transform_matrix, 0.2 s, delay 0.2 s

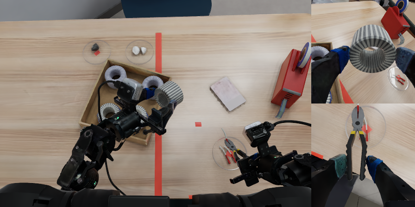R 165 -205 112, 31 26 -91, 42 -90 -11, 27. L 303 -6 186, 65 -70 -30, -61 -72 34, 62. Camera -1 -11 865, 39 3 -92, 2 -100 -3
right matrix: 0.854 0.415 0.314 0.165 0.345 -0.903 0.256 -0.205 0.390 -0.110 -0.914 0.112; gripper: 0.027
left matrix: 0.450 -0.610 0.652 0.303 0.040 -0.716 -0.697 -0.006 0.892 0.340 -0.298 0.186; gripper: 0.062

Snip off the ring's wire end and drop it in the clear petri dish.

right matrix: 0.895 0.419 0.154 0.162 0.409 -0.908 0.093 -0.231 0.179 -0.020 -0.984 0.083; gripper: 0.000
left matrix: 0.206 -0.720 0.662 0.285 -0.106 -0.689 -0.717 -0.018 0.973 0.077 -0.218 0.170; gripper: 0.046
